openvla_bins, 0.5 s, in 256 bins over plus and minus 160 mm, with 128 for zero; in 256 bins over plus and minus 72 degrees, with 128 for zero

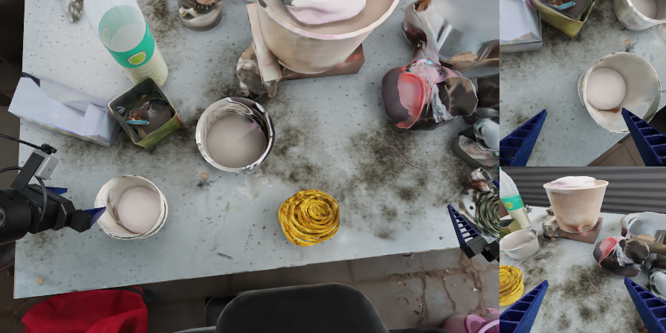R 430 57 676, -43 -77 47, 89 -44 10, 103. L -351 69 742, 32 -12 94, 90 35 -26, 103. Camera 914, 0 -22 -98

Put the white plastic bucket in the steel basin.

128 128 128 128 128 128 255 131 127 140 128 128 128 165
